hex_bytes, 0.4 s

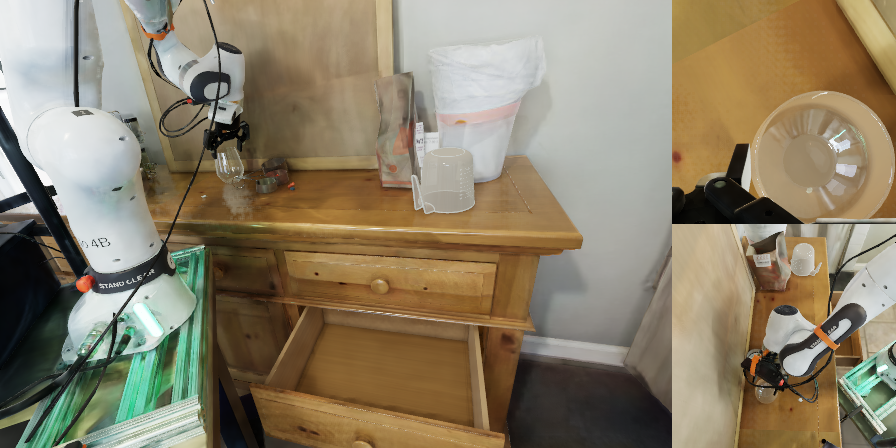R -395 255 1072, -35 88 34, 71 1 70, 87. Camera 349, -5 46 89, 99 11 0

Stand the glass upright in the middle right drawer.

8057F87FE800800800000
